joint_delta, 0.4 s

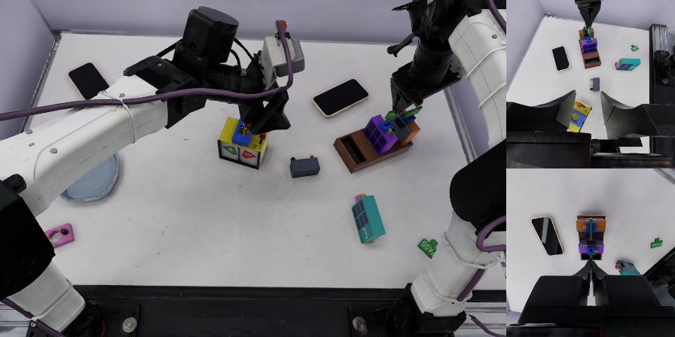R joints 2 117 118 -83 19 67, 406 -315 167, 14 -31 -94, -92 -40 0, 4. L joints -35 105 89 -17 39 22, 354 -62 218, 17 -89 -43, -98 -18 0, 55. Camera -2 8 698, 44 -3 -90, 0 -100 3

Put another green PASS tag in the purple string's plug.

R494495463531494494496
